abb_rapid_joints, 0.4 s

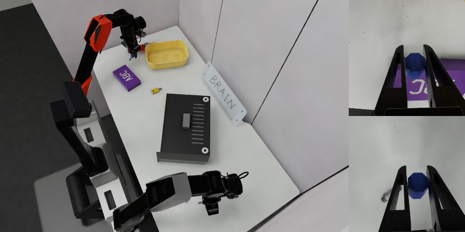R joints -15 119 -95 62 2 4, 331 -423 78, 7 5 -100, -27 -96 -7, 18. L joints 21 128 -114 74 -5 -4, 360 450 79, 7 -8 -99, 38 -92 10, 18. Camera 107 -571 1157, 23 45 -86, 90 -45 0
T_ROB_R: MoveAbsJ [-15.3,118.8,-94.6,62.5,1.5,3.8], vmax, fine, tool0;
T_ROB_R: g_MoveTo 17.5;
T_ROB_L: MoveAbsJ [21.1,128.3,-113.7,73.9,-5.3,-4.3], vmax, fine, tool0;
T_ROB_L: g_MoveTo 17.7;

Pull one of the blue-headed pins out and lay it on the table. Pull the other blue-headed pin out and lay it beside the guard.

T_ROB_R: MoveAbsJ [-17.7,125.5,-99.3,68.0,-0.1,4.1], vmax, fine, tool0;
T_ROB_R: g_MoveTo 0.0;
T_ROB_L: MoveAbsJ [27.7,132.8,-115.2,77.1,-2.3,-3.1], vmax, fine, tool0;
T_ROB_L: g_MoveTo 0.0;
